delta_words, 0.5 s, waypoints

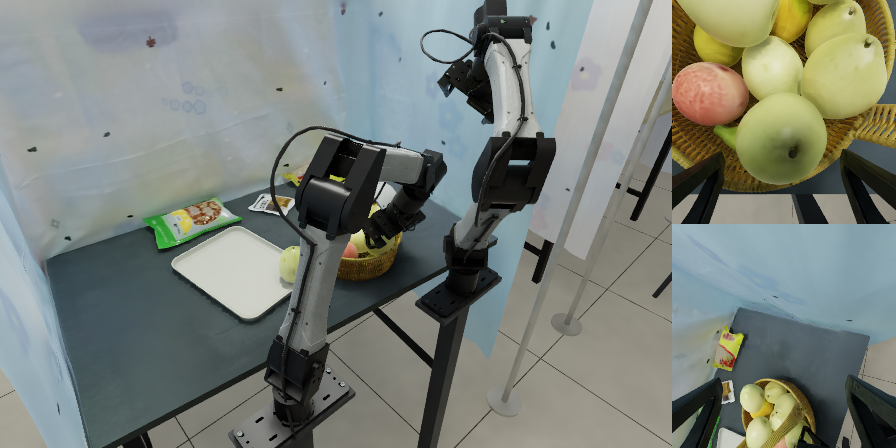R 285 354 951, 3 75 67, 74 43 -51, 97. L 109 610 827, -23 88 42, 77 -10 63, 93. Camera 719, 0 58 82, 100 1 0

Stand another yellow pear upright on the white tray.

R tipaway 0 open 1 L left 11 down 32 away 16 tipaway 0 close 1
